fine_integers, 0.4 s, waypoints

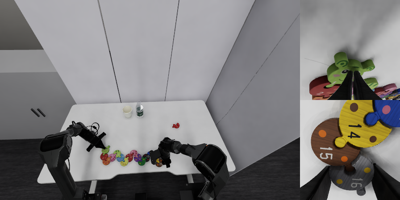R 214 -132 17, 1 -4 -100, 99 15 1, 49. L 303 268 27, -19 -51 -84, 67 -69 27, 0. Camera -81 -15 880, 69 -4 -72, -5 -100 1
21425,-13162,1700,20188,23598,-303,4940,30314,26764,2652,24934,9136,-5110,0

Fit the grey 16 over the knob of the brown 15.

21429,-13177,1180,20255,23678,-317,3872,30135,26876,2283,25096,9136,-5101,0
